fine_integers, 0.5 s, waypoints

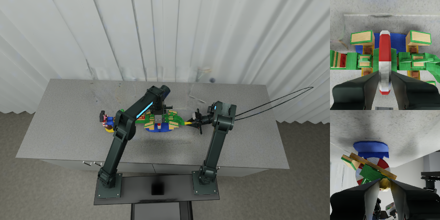R 337 -204 114, 1 91 -41, -100 1 1, 18. L 391 -15 164, 0 0 -100, -1 -100 0, 20. Camera -93 -45 1137, 46 -1 -89, -3 -100 -1
33710,-20362,11372,-14987,15287,9764,1774,39096,-1509,16371,31389,-167,-57,1996

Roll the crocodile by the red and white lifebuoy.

35945,-20541,5785,-15264,15196,9622,190,39137,-1499,16371,31437,-115,-150,420
